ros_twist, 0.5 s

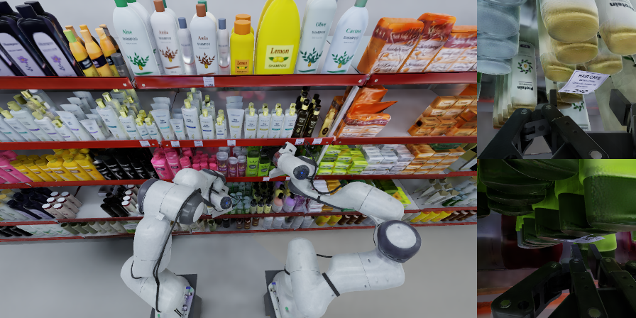R 622 -212 511, 86 27 -44, -30 95 1, 14. L 533 130 156, 58 32 -75, -40 91 9, 60. Camera -129 -18 1276, 66 -4 -75, -4 -100 1

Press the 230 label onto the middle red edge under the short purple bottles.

right_twist: {linear: {x: 0.002, y: 0.000, z: -0.008}, angular: {x: -0.01, y: 0.03, z: -0.01}}
right_gripper: {position: 0.014}
left_twist: {linear: {x: 0.000, y: -0.001, z: -0.002}, angular: {x: 0.00, y: 0.00, z: 0.00}}
left_gripper: {position: 0.060}
